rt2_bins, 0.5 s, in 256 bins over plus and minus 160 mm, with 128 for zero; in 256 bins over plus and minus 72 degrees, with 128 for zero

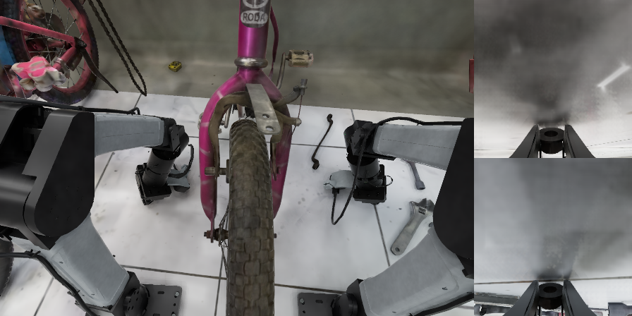R 262 -362 15, -20 -53 -83, 95 -31 -4, 18. L 238 268 15, -32 47 -82, -87 -50 5, 18. Camera 57 -5 564, 50 4 -86, 4 -100 -2

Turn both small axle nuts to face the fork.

0 127 128 127 128 129 128 225 129 128 128 128 128 128 223
